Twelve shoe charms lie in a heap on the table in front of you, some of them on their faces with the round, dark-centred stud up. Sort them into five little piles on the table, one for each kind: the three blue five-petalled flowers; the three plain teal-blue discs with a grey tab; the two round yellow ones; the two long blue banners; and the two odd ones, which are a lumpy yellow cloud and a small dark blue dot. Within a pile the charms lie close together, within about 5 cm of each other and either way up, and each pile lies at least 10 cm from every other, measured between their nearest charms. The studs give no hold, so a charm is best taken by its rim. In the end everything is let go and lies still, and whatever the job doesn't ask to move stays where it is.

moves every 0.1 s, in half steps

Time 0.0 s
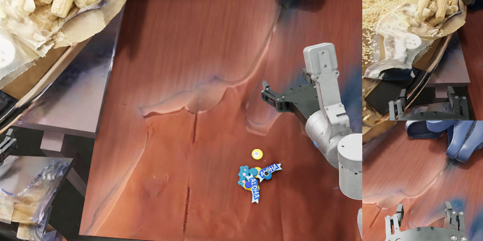C572 R548743348473559576594500533071e595731229 L417740321507557582600501491071e445734203

R493516481486494493500
R485532461475488484500
R477542454468482478460
R482554451462478473460e628416618
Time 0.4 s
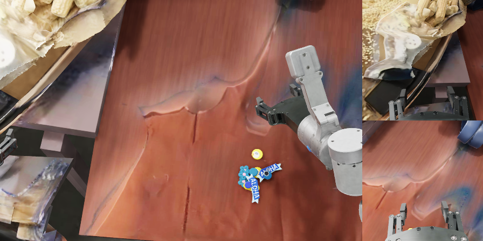C572 R544749341472572563591499541050e603727237 L417740321507557582600501491071e445734203

R490576447452474464469e620394645
R496590442445472460489e589388659
R506600446443472456500e554386664
R515602455443472454500e520386662
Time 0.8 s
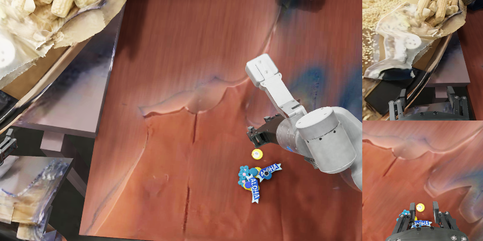C572 R539764329479593531582500557030e615712260 L417740321507557582600501491071e445734203

R520592475451476456500e489392652
R516576497460478465500e462402634
R510554507472484476500
R505538510479488482500
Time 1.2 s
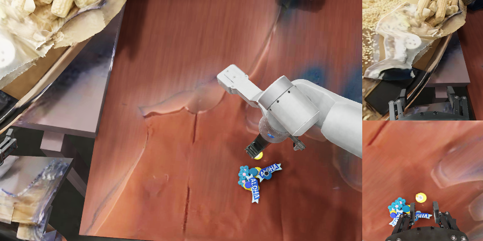C572 R541780325497600502574501568030e610695284 L417740321507557582600501491071e445734203

R501520508491492491500
R503504510500496494500
hold
hold
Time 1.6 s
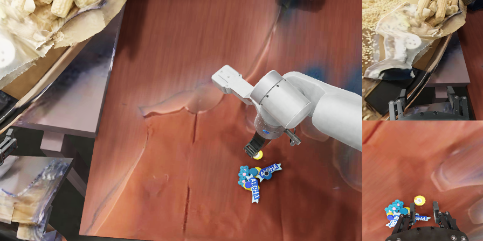C572 R542781326500600500572500569030e607691288 L417740321507557582600501491071e445734203

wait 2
R500504496
R500510494
R501510492
R501512490e501476512
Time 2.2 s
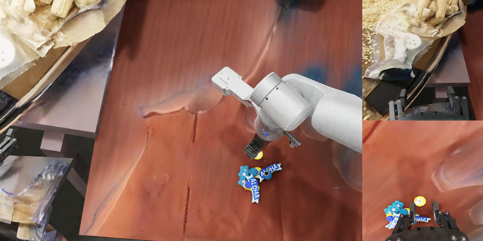C572 R541783325500600500572500569030e607691288 L417740321507557582600501491071e445734203

R501512490e501468514
R506506498
R502508496
R501512492
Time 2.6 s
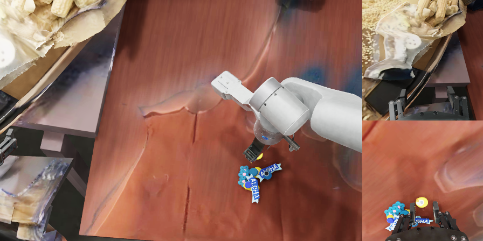C572 R542785325500600500572500569030e607688290 L417740321507557582600501491071e445734203

R501512490e497476512
R501512492e495472516
R504508504
R500508502
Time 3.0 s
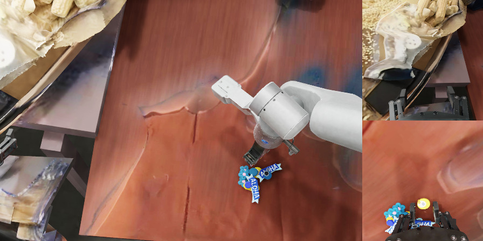C572 R542787324500600500572500569030e606685292 L417740321507557582600501491071e445734203

R500508500
R498510498e493482512
R500510496e491478513
R502506502
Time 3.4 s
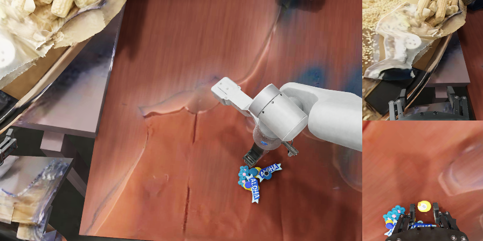C572 R542789323500600500572500569030e604683293 L417740321507557582600501491071e445734203

R500508500
R500510500
R500500500
R500500500
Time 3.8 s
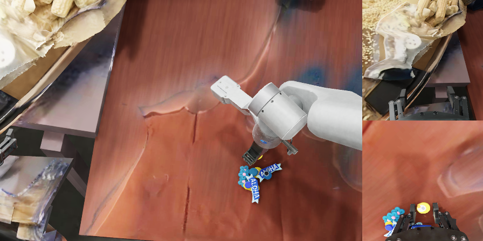C572 R541789324500600500572500569029e604683293 L417740321507557582600501491071e445734203

hold
hold
R502504496
R503506492
R502504494500500500485
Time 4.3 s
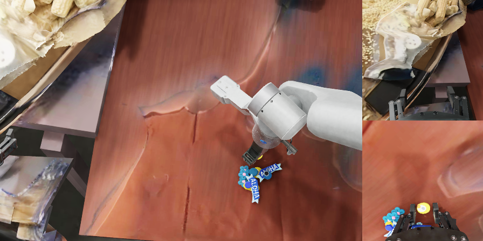C572 R541789324500600500572500570027e604683293 L417740321507557582600501491071e445734203

R502504494500500500485
R502504494500500500489
R502504496500500500493
R502504496498500500493
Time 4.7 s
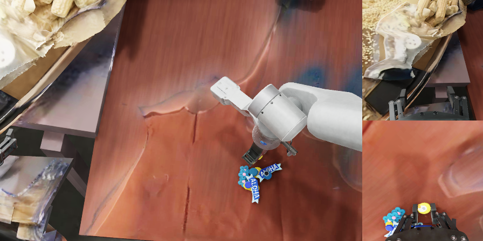C572 R541789324500600501572500570021e604683293 L417740321507557582600501491071e445734203

R502502496498500500493e500492502
R502492496
R504480496
R502462500
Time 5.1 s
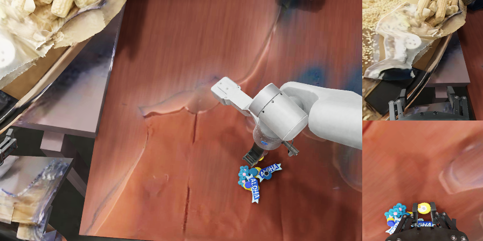C572 R542787323500600499572500570021e605681294 L417740321507557582600501491071e445734203

R502450502
R498466504e506468504
R500486504e500478504
hold
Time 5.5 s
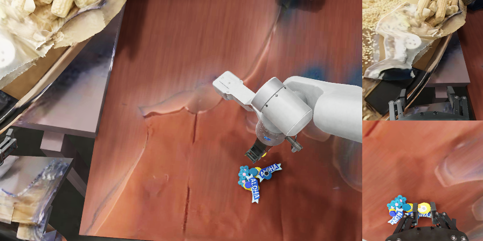C572 R542781323500600500572500570021e605676294 L417740321507557582600501491071e445734203

hold
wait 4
R472496522500502500490
R447492544
R412486574502502500504
